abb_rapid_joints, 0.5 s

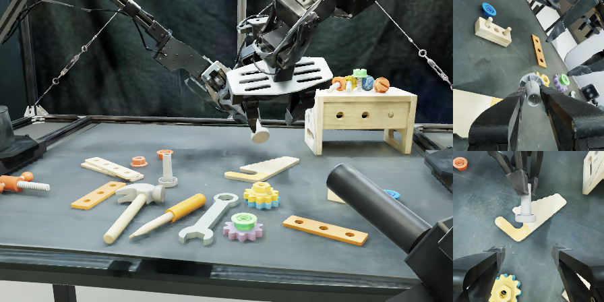R joints 28 14 17 -41 76 113, -49 -96 117, 64 14 -75, 34 -93 11, 52. L joints 27 36 5 -85 68 82, 40 -62 102, -74 -60 -30, -61 41 67, 13. Camera -755 -118 270, 95 13 -27, 13 -99 0
T_ROB_R: MoveAbsJ [27.6,13.8,16.5,-40.6,76.4,112.6], vmax, fine, tool0;
T_ROB_R: g_MoveTo 51.9;
T_ROB_L: MoveAbsJ [26.9,36.3,4.6,-84.6,68.3,82.1], vmax, fine, tool0;
T_ROB_L: g_MoveTo 13.1;

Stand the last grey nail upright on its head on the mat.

T_ROB_R: MoveAbsJ [41.5,6.9,23.1,-38.7,79.5,115.0], vmax, fine, tool0;
T_ROB_R: g_MoveTo 52.1;
T_ROB_L: MoveAbsJ [22.6,28.7,2.3,-69.4,58.0,69.1], vmax, fine, tool0;
T_ROB_L: g_MoveTo 0.0;
